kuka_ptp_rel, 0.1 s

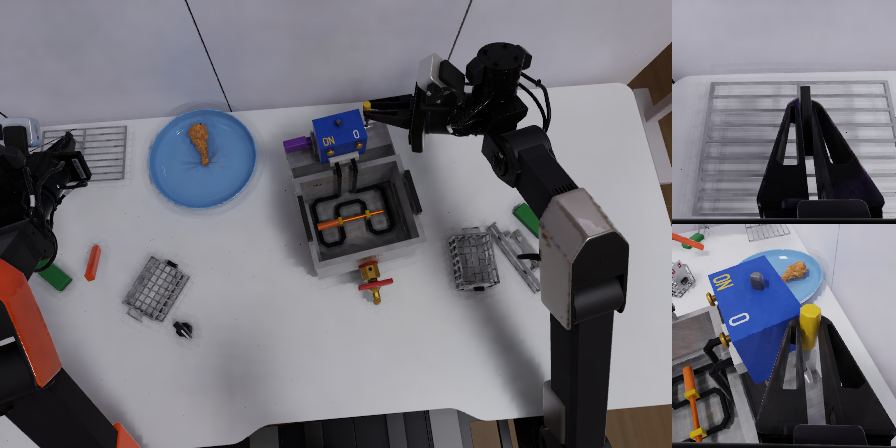R joints 12 134 -115 0 61 -15, 515 -66 201, 25 95 -20, 96 -27 -8, 11. L joints 15 127 -82 -17 -16 7, 569 444 86, 86 -3 -51, -3 -100 1, 6. Camera 168 20 837, 27 -3 -96, -10 -100 0

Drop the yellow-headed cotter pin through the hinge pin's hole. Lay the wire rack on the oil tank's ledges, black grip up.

R: PTP_REL {A1 0.08, A2 -0.11, A3 0.45, A4 -0.42, A5 -0.02, A6 0.04}
R: GRIP(0.0)
L: GRIP(0.0)
